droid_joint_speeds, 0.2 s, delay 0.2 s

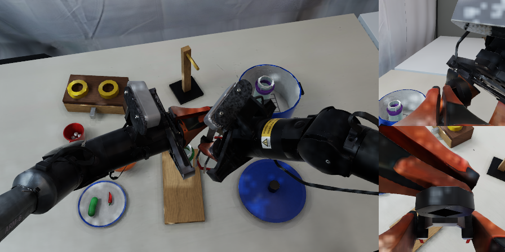R joints 41 72 -49 3 28 -3, 262 -65 231, 52 47 -71, 66 -75 0, 46. L joints -22 98 -48 58 -61 -40, 275 -53 282, 21 -98 -1, -98 -21 0, 0. Camera -9 39 743, 50 -11 -86, -21 -98 0

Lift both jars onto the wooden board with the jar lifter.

[0.00, 0.00, 0.00, 0.00, 0.00, 0.00, 0.56, 0.42, -0.10, 0.16, 0.34, -0.29, -0.08, 1.00]
